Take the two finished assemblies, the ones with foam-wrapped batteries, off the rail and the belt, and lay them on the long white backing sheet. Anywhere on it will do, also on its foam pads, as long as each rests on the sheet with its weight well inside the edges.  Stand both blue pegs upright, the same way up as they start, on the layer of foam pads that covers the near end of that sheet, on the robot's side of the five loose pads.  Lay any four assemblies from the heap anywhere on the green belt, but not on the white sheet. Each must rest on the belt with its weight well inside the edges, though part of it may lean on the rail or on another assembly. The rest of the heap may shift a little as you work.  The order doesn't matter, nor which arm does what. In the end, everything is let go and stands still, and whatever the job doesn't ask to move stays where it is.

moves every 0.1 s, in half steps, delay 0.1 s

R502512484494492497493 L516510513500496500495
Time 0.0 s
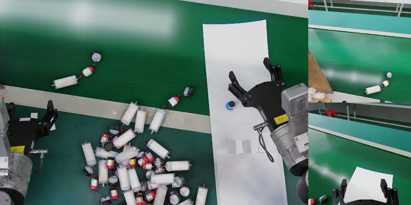C579 R544709310464527589593500537070e590698174 L436708288497559581600498506070e430696162

R505522468487482494493 L532520527500492500500
R514536448479472489484 L560532546502490500489
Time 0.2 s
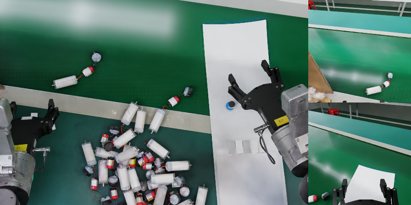C579 R544710307460530587591500542066e593697174 L437710290494559581600499508067e432697164

R516544434476464484487 L574540558502488500491e558520556
R521550430477462480480 L589546563500486498485e565518565
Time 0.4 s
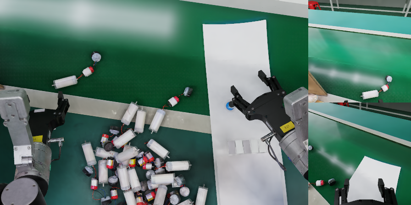C579 R544714301452538579585501552057e599694173 L443713295489558581599500513061e438699169

R521550432477462480486 L587546566500486500489
R516540448482472483487 L587544564500486500485
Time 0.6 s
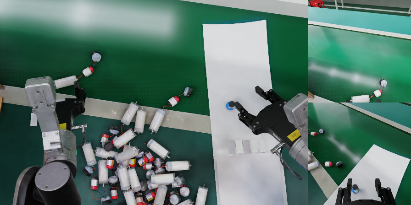C579 R546719294444548567577501564045e607689174 L451718301484558580598500519052e445701175

R516530464488480486493 L582542561502486500490
R507516479493490493500 L566532547502490498491
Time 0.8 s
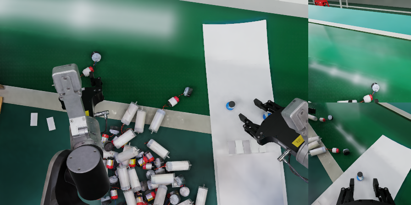C579 R547723289441555559571500571038e613686175 L459723308479557579597500525043e452701181

R507506495 L547524534500494500495e513492545
L522510518e493494529
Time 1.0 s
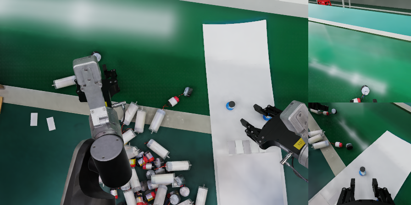C579 R548724287440557556569500573036e615684176 L465727312477557579596499528038e457701186

L505498509
L496500501
